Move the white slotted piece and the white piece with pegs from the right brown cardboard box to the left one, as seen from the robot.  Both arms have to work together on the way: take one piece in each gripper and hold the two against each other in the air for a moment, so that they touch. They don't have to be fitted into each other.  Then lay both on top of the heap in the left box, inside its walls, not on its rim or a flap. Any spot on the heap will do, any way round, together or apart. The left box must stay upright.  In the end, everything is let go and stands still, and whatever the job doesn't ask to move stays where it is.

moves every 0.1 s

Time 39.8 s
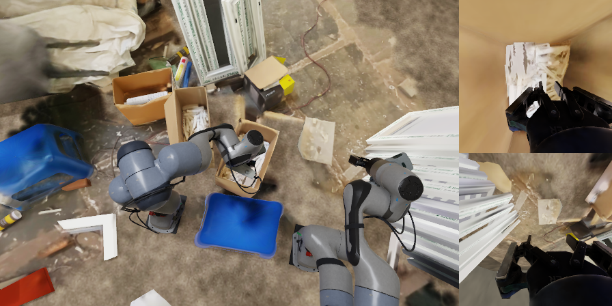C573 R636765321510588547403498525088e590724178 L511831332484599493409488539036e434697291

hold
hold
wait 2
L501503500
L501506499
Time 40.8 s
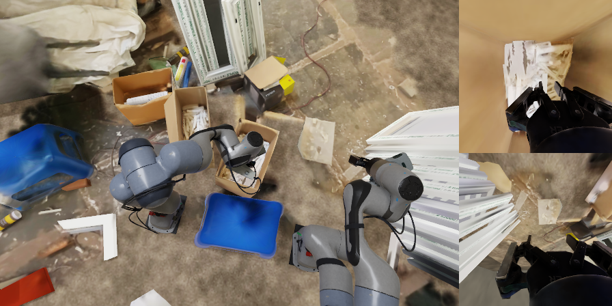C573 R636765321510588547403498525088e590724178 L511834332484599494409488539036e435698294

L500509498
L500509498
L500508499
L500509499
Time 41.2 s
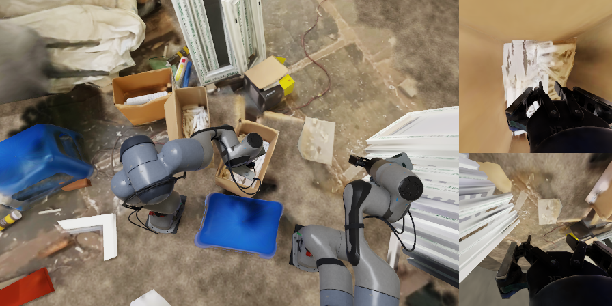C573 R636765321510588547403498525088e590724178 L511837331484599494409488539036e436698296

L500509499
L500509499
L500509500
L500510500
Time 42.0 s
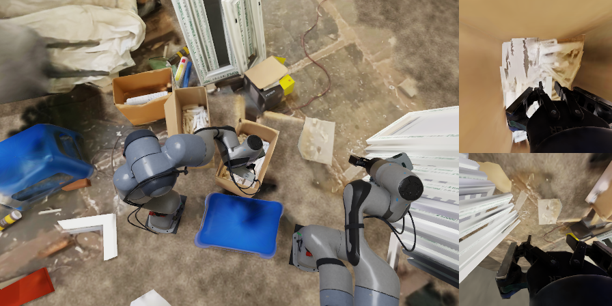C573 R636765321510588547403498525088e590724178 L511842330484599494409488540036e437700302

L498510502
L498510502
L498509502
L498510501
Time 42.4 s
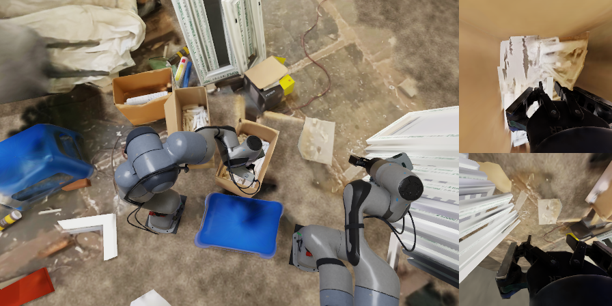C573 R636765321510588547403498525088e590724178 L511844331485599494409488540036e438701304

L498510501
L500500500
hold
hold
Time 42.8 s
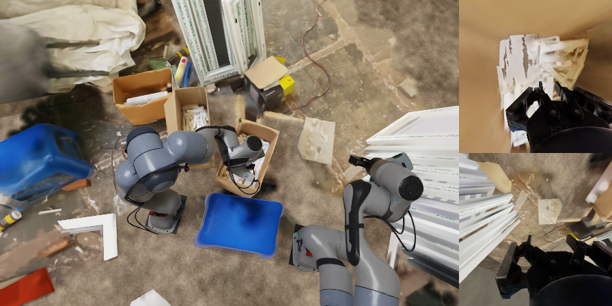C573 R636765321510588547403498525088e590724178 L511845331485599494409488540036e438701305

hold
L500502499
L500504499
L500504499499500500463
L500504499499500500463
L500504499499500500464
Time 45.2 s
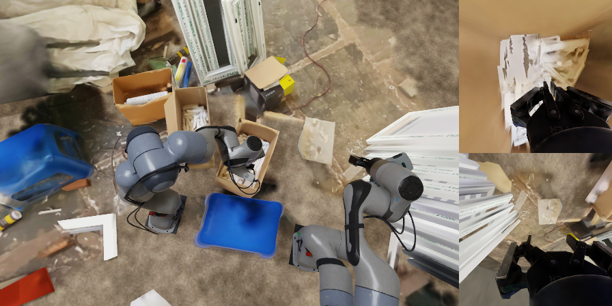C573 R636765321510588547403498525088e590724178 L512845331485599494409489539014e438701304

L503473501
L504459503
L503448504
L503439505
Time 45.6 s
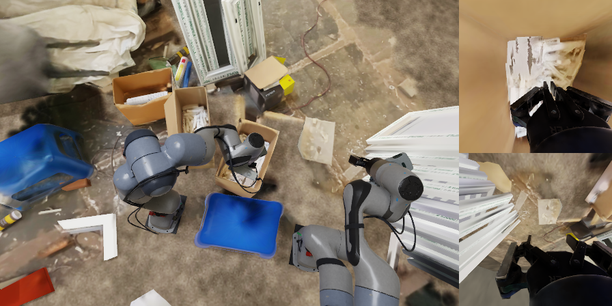C573 R636765321510588547403498525088e590724178 L514838331486599492408490538014e437700300

L501448504
L501447502501505500490
L502446500500508499490
L502453498499508498490
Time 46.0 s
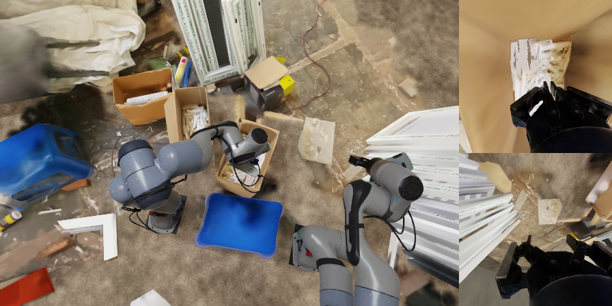C573 R636765321510588547403498525088e590724178 L516826333485599495410489542014e435698291

L503453498500513496490
L502454497500518493490
R486504502498501500487 L501454497499522492490
R471507505497501501487 L500452497500523491490
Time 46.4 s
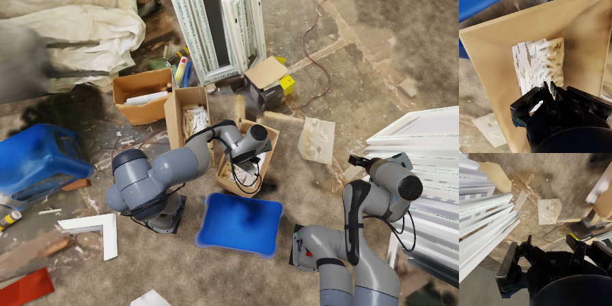C573 R635766322510588547403498525081e590724178 L518817335490599497418494557014e432697283

R470507505497501501488 L498461495500518493490
R463509505496502502488 L497465494500516494490
R459510505495502502487 L495468492499516494490
R453512506494503503488 L495469492499517493490
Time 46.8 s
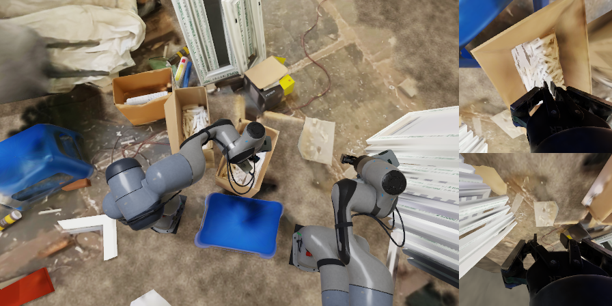C573 R625768324511589544403500525063e590723179 L519810336495600499428497569014e429697277

R464509504495503503500 L494474492499512494490
R463509505495503503487 L493474492499512494490
R461510505495503503487 L492473492499514494490
R455511506494503503488 L492471492498516493490
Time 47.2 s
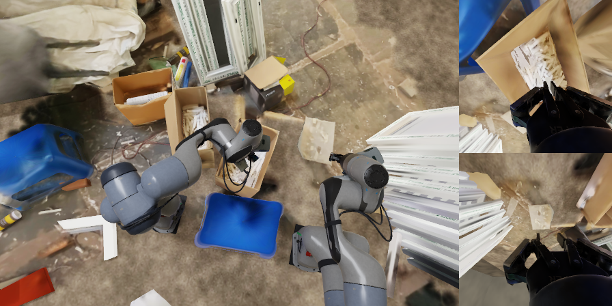C573 R614771325511591541404500527049e590722180 L518805337499600499437500578014e426697274

R464508505495502503500 L492474491498513494490
R463507505495502503487 L491474491499513494490
R460506506494503503487 L491473491499515493490
R454506508493503503488 L490472491499517492490
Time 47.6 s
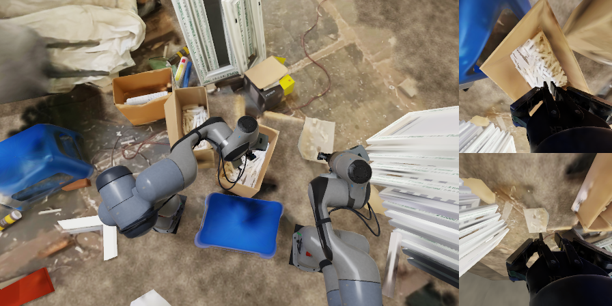C573 R604775326511592537404500528037e591719182 L517801338503600499448502585014e424697271

R463504506494503503500 L491475490498513493490
R462505507494503503500 L490475490498513493490
R459506507494503503500 L489474489498514492490
R453507508493503503500 L489473490498517491490
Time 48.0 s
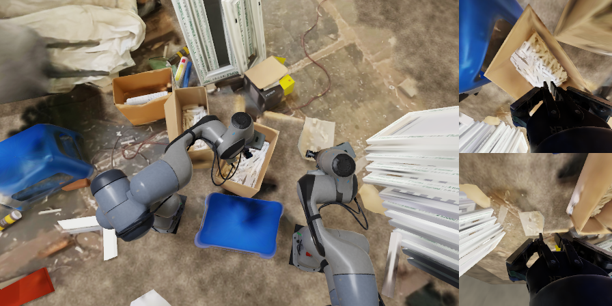C573 R593777328511594534405501530037e591716186 L515797340507600498459504591014e421697269

R462505506494502503500 L490476489498513493490
R461505506493503503500 L489476489498514492490
R459506507493503504500 L489476489498515492490
R452508507493503504500 L487474490498517491490
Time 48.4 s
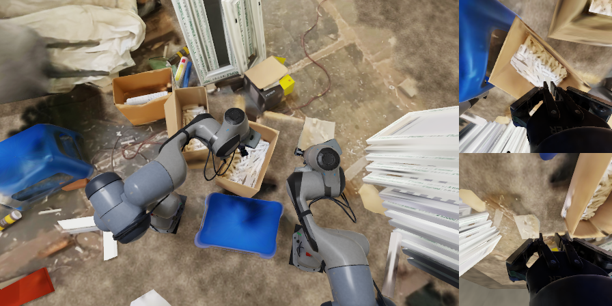C573 R582780330511595530405501531037e590712191 L513794341511599497471506596014e418697267

R462505506494503503500 L489477489498513492490
R460506506493503503500 L489477489498514491490
R458506506493503503500 L488477488498516491490
R452507507493503503500 L486475489498518490490
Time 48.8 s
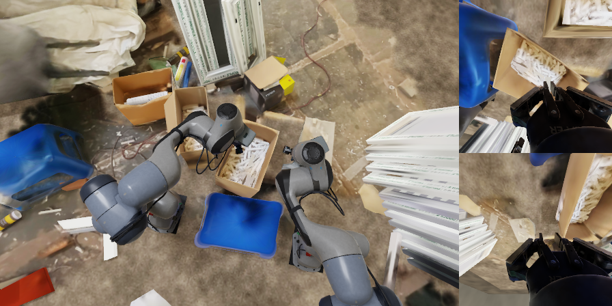C573 R571783332510596526405502532037e589708198 L510791343514599496484507598014e415698266

R462505506494503503500 L489478488498514491490
R460506506493503503500 L488477488497514491490
R459507507493504503500 L488477488497515491490
R453508508492504503500 L486476489497518490490
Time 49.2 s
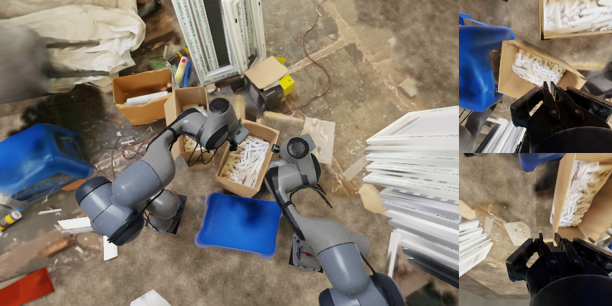C573 R560785333510597522406502533037e589704205 L506788345517598493497507600014e412698265

R464505506493504503500 L490478488498514490490
R463506507493504503500 L489478488498514490490
R462506509493504503500 L489477487498516490490
R456507509492504503500 L487476488497518489490
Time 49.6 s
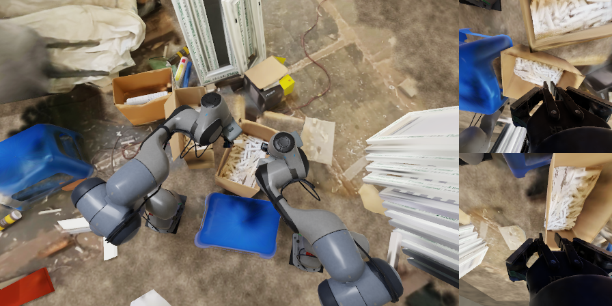C573 R548788335508598518406502534037e587701214 L501785347520598491509507599014e410698265

R465505507493503502500 L490478487497514490490
R465509508493504502500 L490477488497515489490
R466513509493504501500 L491476487497516489490
R462518509492504501500 L489474488497518488490
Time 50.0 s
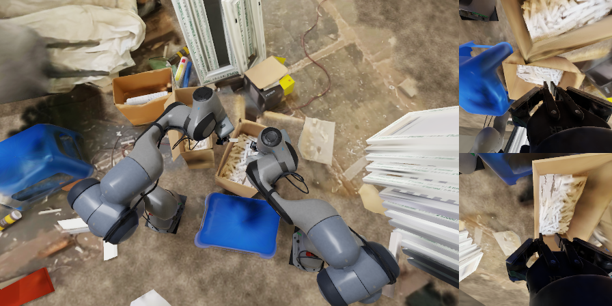C573 R537792336507599512407502536037e586699224 L497783349523597487522508597014e407698265

R465526509492504500500 L488472490497519487490
R469533510492504501500 L489470491498520487490
R474539511492504502500 L490469491498520487490
R482543511492504502500 L491468491498520487490
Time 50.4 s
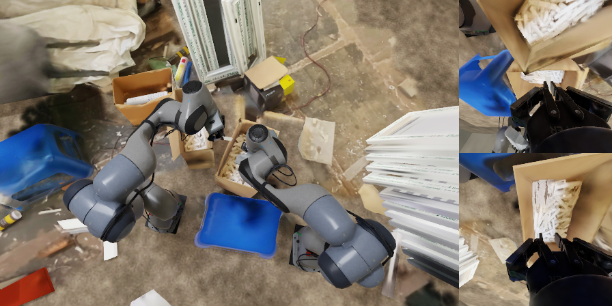C573 R529803336507600505408504539037e587697238 L491781351526595483538506592014e404699266

R488546509493503502500 L491468492498520487490
R491547508493503502500 L491468493498521487490
R493533507495503502500 L496472492498516489490
R495533505497502502500 L497473491498514490490
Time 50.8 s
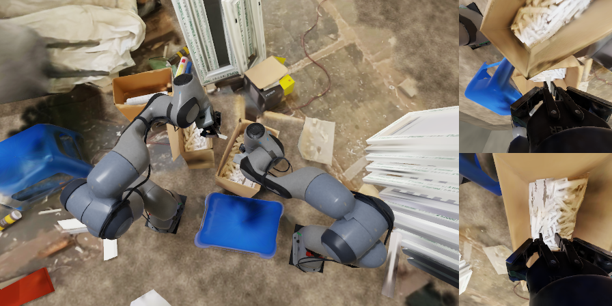C573 R527816337505600498408506540037e590698253 L486777352529593478552504586014e403699267

R497534505 L499475491498513491490
R499536504 L499476491498513491490
R500533501 L500477492498512492490
R500531500 L502479492498509493490
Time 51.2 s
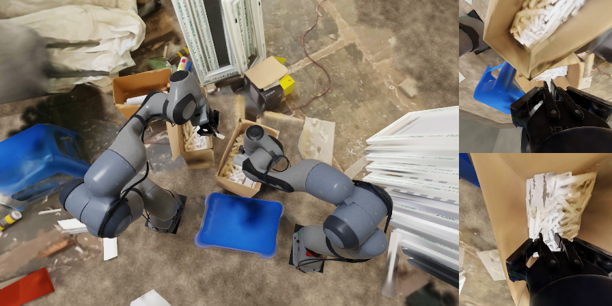C573 R527826337504600497408505540037e593700262 L484775352530592475558503581014e402699267

R500526501 L504481492498507494490
R501522502 L505482492498506494490
R500519501 L505483491498506495490
R500516501 L505483491498505495490
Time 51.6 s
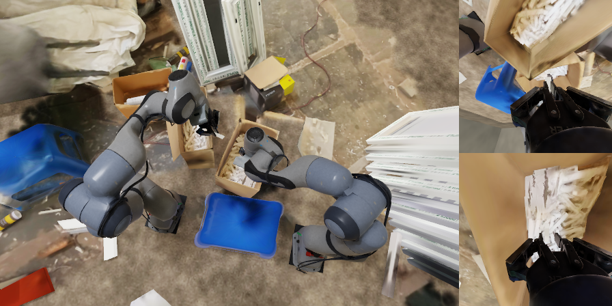C573 R528832337504600497409505540037e594701267 L484775352531592475559503581014e401699268

R500514501 L506483492498505495490
R500512501 L506483492499505495490
R500512501 L506483492499505495490
R500512501 L505484492499505495490
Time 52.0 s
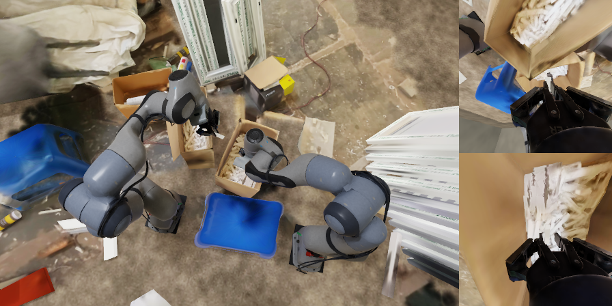C573 R528835337504600497409505540037e594702270 L484775352531592475559503581014e401699268

R500511501 L505484492498505495490
R500508501 L505484492498505495490
R500506501 L505484492498505495490
R500503501 L505484492498505495490
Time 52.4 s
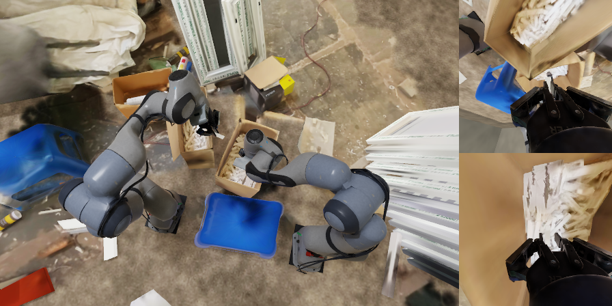C573 R528837337504600497409505540037e595703272 L484775352531592475559503580014e401699268

R500502501 L505484492498505495490
R500502501 L505485494499504495490
R500502501 L505488495499503495490
R500502501 L504493496499501497490
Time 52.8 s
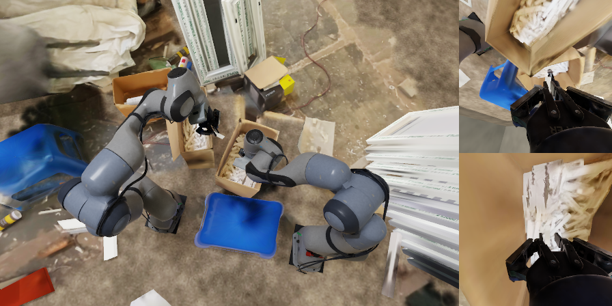C573 R527837337504600497409505540037e595703272 L485771351532591473562502578014e401699268

R501502501 L503496495
R501502500 L503497495
L503497496
L503497496
L503497496
L503497496
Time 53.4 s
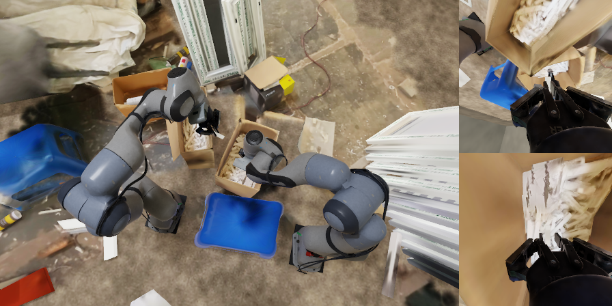C573 R528837337505600498409505541037e594703272 L485771351532591472563502578014e401699268

L503497496
L502498497
L501498497
L500499498
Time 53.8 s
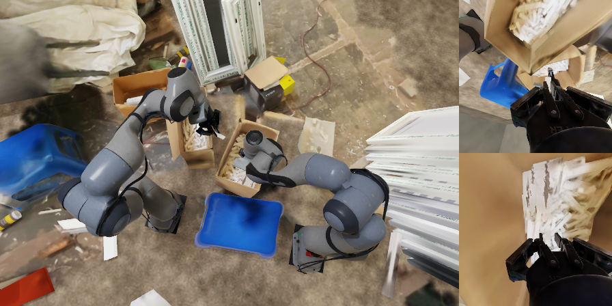C573 R528837337505600498409505541037e594703272 L486771351533590472563502578014e400699268

L500499498
L500499498
hold
hold
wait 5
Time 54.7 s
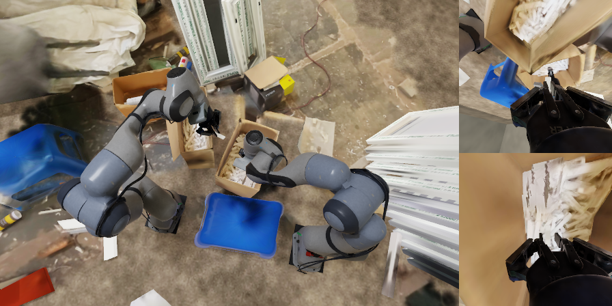C573 R528837337505600498409505541037e594703272 L486770350533590472563501578014e400699268

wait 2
R499503501
R499506502
R499507502
R499508502
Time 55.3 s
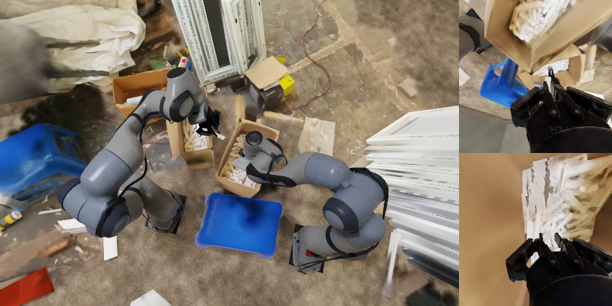C573 R528839338505600498409505541037e595704273 L486770350533590472563501578014e400699268

R498508502
R498507503
R498507502
R498507502
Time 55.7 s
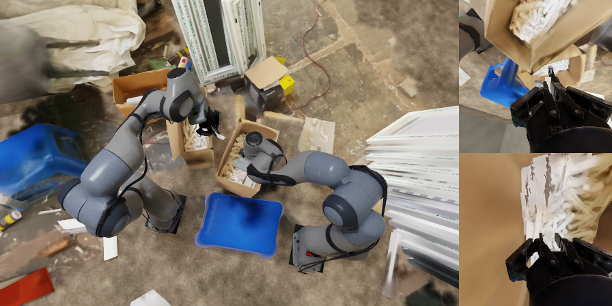C573 R528842338505600498409505541037e595705275 L486771350533590472563502578014e400699268

R497506502
R497507502
R498507502
R498506503
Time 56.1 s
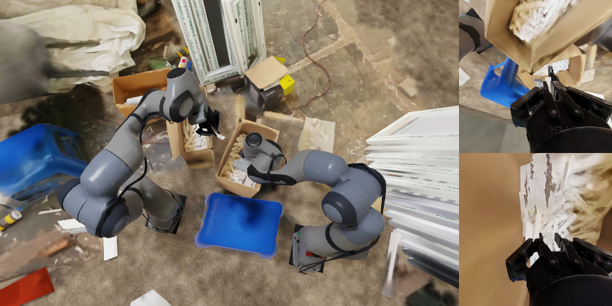C573 R528844338505600498409505541037e595706277 L486771350533590472563501578014e400699268

R498507503
R498507503
R497506503
R500500500
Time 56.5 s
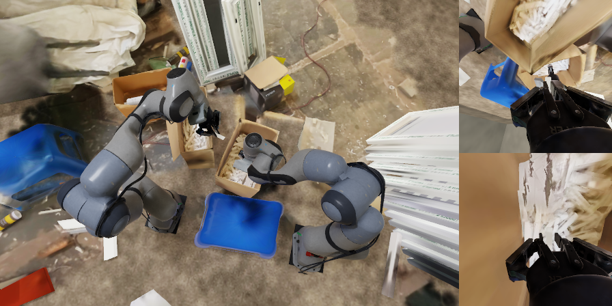C573 R528845338505600499409505541037e594706278 L486771350533590472563501578014e400699268

R500500500500500500500
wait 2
R500502500
R500503500
R500503500500500500463
R500503499500500500463
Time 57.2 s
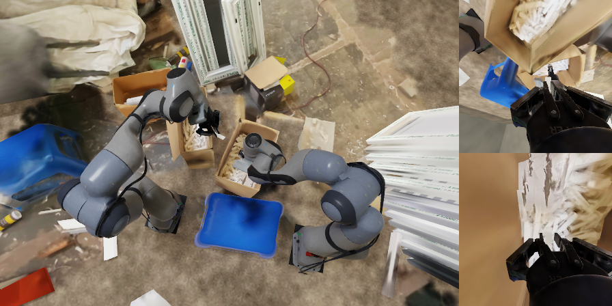C573 R527845339504600500409504541027e594706278 L486771350533590472563501578014e400699268

R501503499499500500465
R503504498499500499481
R503504498499500499486
R503504498499500499486
R503504498499500499486
R503504498
R503504498
R503504498
R503504498
R503504498
R503504498
R503504498
R503504498
R503504498
R503504498
R503504498
R503504498
R503487498
R502471498
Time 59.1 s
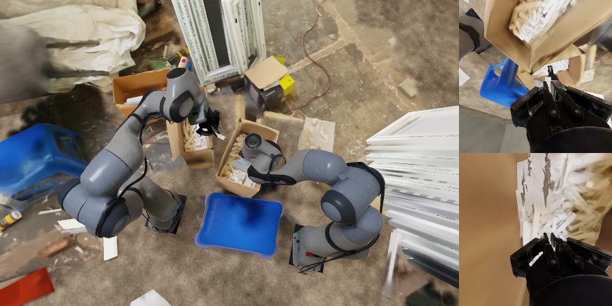C573 R527845339504600500409504541014e594706277 L486771350533590472563501578014e400699268

R501448499
R501427499
R503414500502495498490
R505410499504490498490
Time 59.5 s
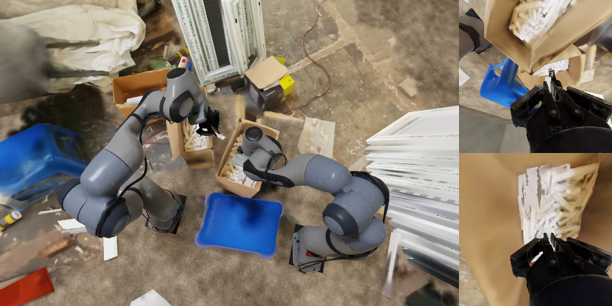C573 R524829340502600499409502541014e593701267 L486771350533590472563501578014e400699268

R505413495507484498490
R504418493509479498490
R498425489510476498490
R491430486510475498490
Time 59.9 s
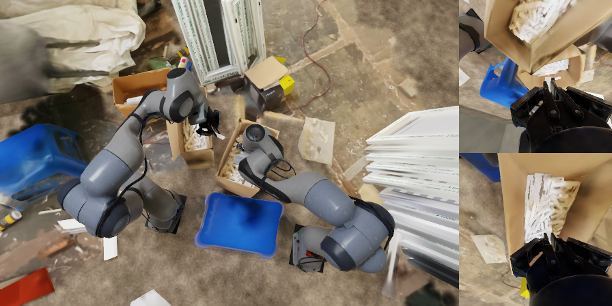C573 R523806340502600510403499523014e589697245 L486771350533590472563501578014e400699268

R481437481509474499490
R473442478509474500490
R464448475508474500490
R458453472508474500490
